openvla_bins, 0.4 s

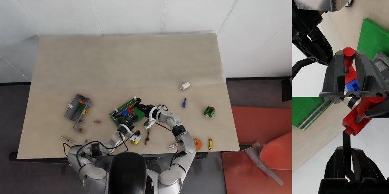R -42 47 1045, -80 -33 51, -57 12 -81, 10. L -51 109 1039, 55 -51 66, -35 57 74, 14. Camera 1092, 1 -38 -92

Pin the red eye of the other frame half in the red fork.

128 128 128 128 128 128 0 126 126 129 128 128 128 0
